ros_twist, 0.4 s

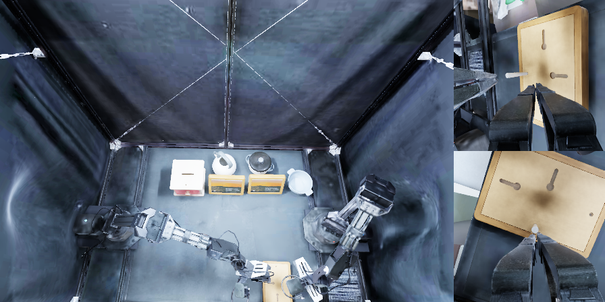R -223 -276 86, -15 39 -91, 94 35 0, 0. L -213 -175 91, -43 -67 -61, 2 66 -75, 0. Camera -215 15 1235, 45 -2 -89, 1 -100 2

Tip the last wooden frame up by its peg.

right_twist: {linear: {x: 0.000, y: 0.001, z: -0.001}, angular: {x: 0.00, y: 0.00, z: 0.00}}
right_gripper: {position: 0.000}
left_twist: {linear: {x: 0.001, y: 0.000, z: 0.003}, angular: {x: 0.00, y: 0.00, z: 0.00}}
left_gripper: {position: 0.000}
